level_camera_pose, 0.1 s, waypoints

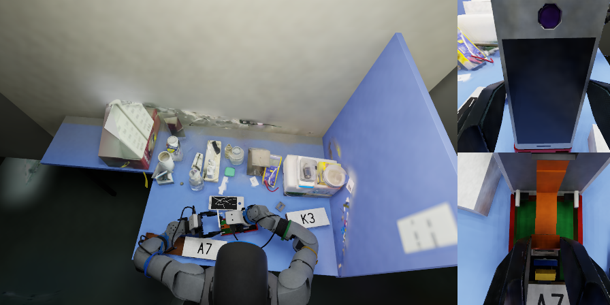R 29 985 216, -57 82 -8, -14 0 99, 23. L -28 919 208, 99 -2 14, 14 0 -99, 64. Camera 1026, 1 87 50, 100 -2 0
R507746304443582492486500599023 L493730302599498514514500401064

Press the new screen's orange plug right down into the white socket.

R508748304446584493486500599018 L494729302599495514514501401052
